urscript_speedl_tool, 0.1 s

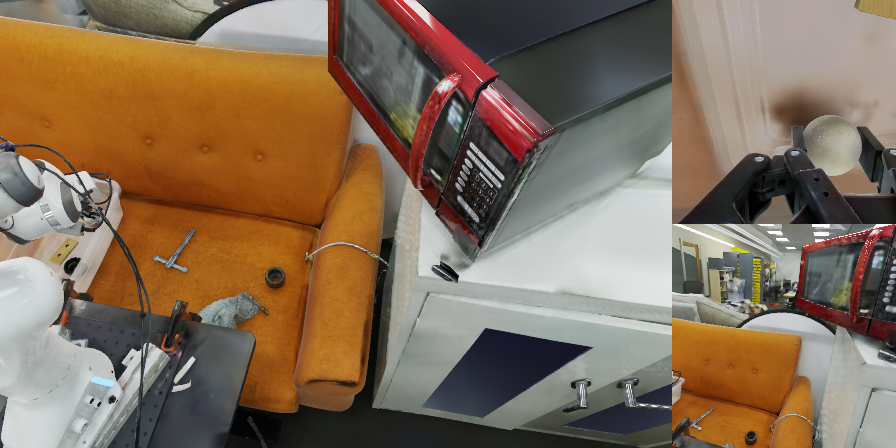R -777 1263 802, -6 98 21, -98 -9 17, 40. Camera 1339, 0 85 52, 100 0 0

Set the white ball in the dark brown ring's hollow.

speedl(in_tool([-0.007, 0.004, 0.013, 0.00, 0.00, 0.00]), a=5)
rq_move(137)
